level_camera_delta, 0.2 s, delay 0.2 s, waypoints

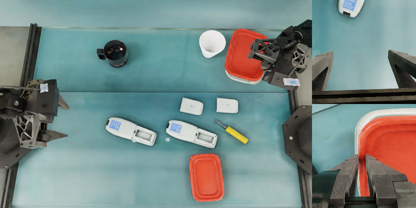R 326 765 345, -5 100 2, -96 -6 29, 8. L -230 678 159, 46 89 1, 2 0 -100, 66. Camera 835, 0 96 29, 100 0 0

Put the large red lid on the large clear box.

R502503496499500501492 L500499500499500500501
